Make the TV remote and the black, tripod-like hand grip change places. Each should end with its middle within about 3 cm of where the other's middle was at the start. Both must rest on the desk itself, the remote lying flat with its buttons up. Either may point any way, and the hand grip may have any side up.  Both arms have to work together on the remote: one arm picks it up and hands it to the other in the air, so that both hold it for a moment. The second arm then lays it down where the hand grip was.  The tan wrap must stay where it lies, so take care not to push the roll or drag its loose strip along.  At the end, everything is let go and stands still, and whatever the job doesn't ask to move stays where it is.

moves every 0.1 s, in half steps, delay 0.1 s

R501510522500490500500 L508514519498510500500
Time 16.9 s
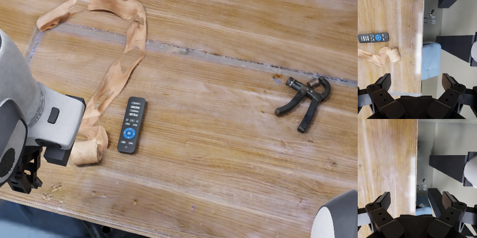C565 R574692286497600495479494402085e548603174 L451687318499600501478501403085e426604201

R502520545500480500500 L516526535498520498500
R504538583500468500500 L530546563495536497500
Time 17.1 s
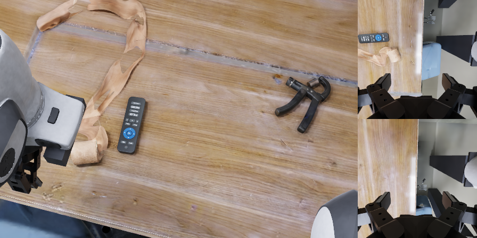C565 R574692286498600496481495402085e548603175 L451687318499600502476502403085e426603202

R504556614498460500500 L541566583491548498500
R506572640496454501500 L548578598487556497500
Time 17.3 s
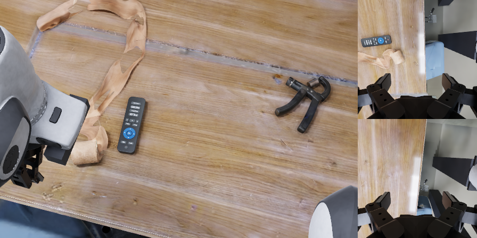C565 R574693291498600498489498401085e549601178 L453689322499600503467503406085e427602205

R508582658494452501500 L552586607485560497500
R511586665492452500500 L551586612485562497493
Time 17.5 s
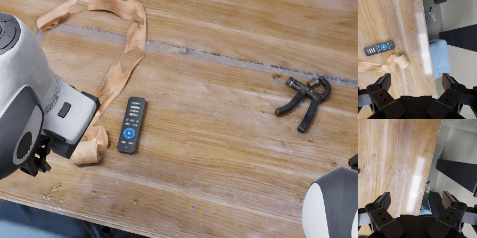C565 R574697300499600500500500400085e552598188 L456694327500600502454502411085e427599214

R514588669492454500500 L551586612485562497493
R514586669494454499500 L552582609487560497489
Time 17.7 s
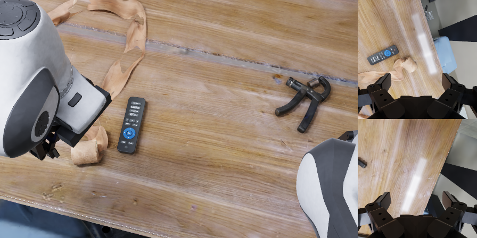C565 R574702311499600499513499401085e555596201 L459699335501600499440500420081e429596226

R514584669496454499500 L554580607487560495500
R514582667496452499500 L554578607487560495492
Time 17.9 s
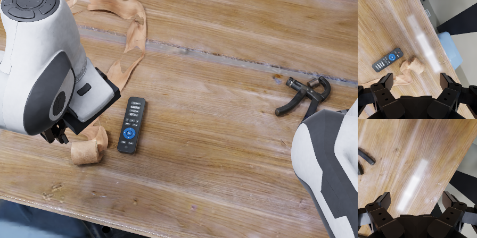C565 R575707323499600498524499403085e557596216 L462705342501600496428498430076e433595237

R512580667498452498500 L552578607489560494500
R512580667498452500500 L552580609489560494500
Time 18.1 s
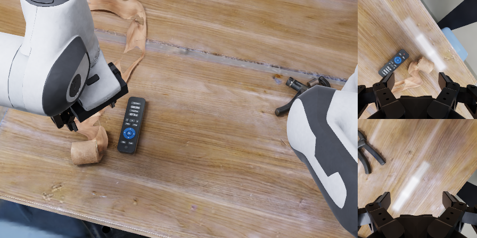C565 R576713334499600498536499407085e559598228 L465710348501600494418497442072e436596248

R510580668498454500500 L552582609489560494500
R508582668498454500500 L552582607489560494500
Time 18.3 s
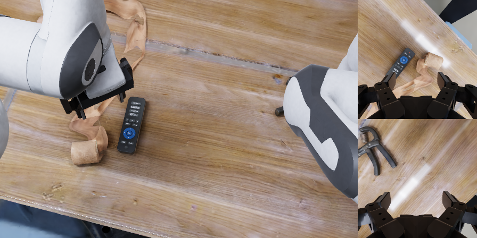C565 R577717345500600498547499412085e560602240 L468715355500600491410497456070e440598257

R504584669500454500500 L554584607489560494500
R503586657500454500500 L553588601489560494500
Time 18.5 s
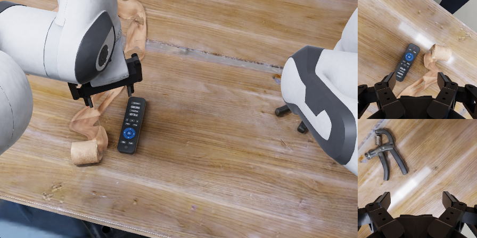C565 R578722356500600499557499418085e561607250 L471720363500599490404497471070e443602267

R504586642498454500500 L553592595489560494500
R507582607498454500500 L542586573487556495500
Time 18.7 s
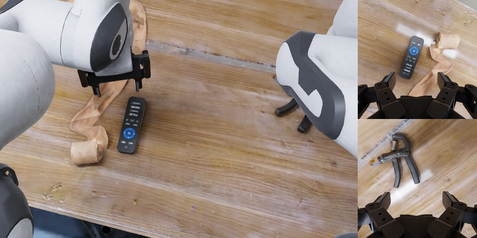C565 R577728367500600500567500426085e562614260 L475725370499599489401497486070e447606275

R509574580498452500500 L532580554487552495500
R510558547498462498500 L517562533489540496500
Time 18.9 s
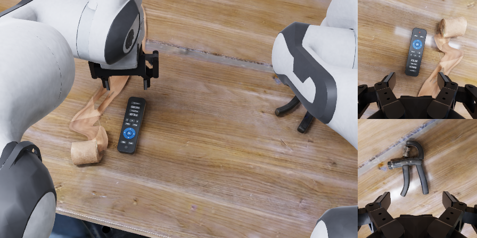C565 R577733375500600501575501434085e563621267 L478732375498599487400498501070e450611282

R508542527498470498500 L506546519491530498500
R505524515498482498500 L500526510494518499500
